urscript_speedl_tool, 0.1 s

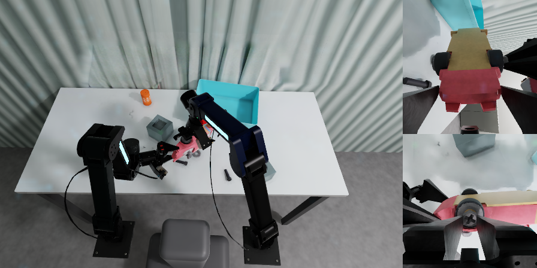R -39 823 515, -27 96 4, 75 18 64, 18. L -95 882 474, 90 24 35, 28 -96 -6, 91. Camera 1003, 2 84 54, 100 -2 0

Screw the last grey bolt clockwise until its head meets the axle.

speedl(in_tool([-0.003, -0.002, -0.008, -0.04, 0.02, 0.03]), a=5) # right
rq_move(153) # right
speedl(in_tool([-0.013, -0.003, 0.002, 0.00, -0.05, -0.05]), a=5) # left
rq_move(116) # left
